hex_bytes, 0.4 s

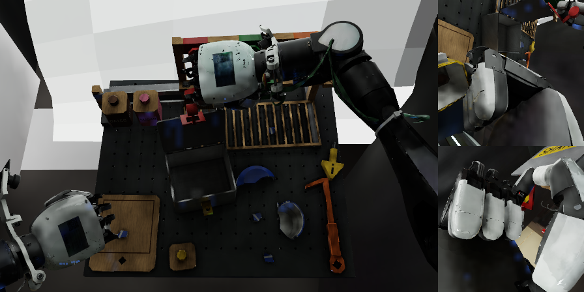R -16 653 396, -19 90 -39, 97 23 7, 17, tips 52 100 73, 53 58 77, 28 80 14, 41 79 -2, 54 79 -14. L -254 700 184, -1 100 0, 89 1 45, 46, tips 38 -110 75, 38 -37 78, 23 -73 15, 37 -72 0, 53 -72 -12. Camera 851, -2 90 43, 100 2 0

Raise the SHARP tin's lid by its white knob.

8177E67F67FF7FD7F1FFF800800800800800800800800800800800800800800800800800800800800800FFF800800800800800800800800800800800800800800800
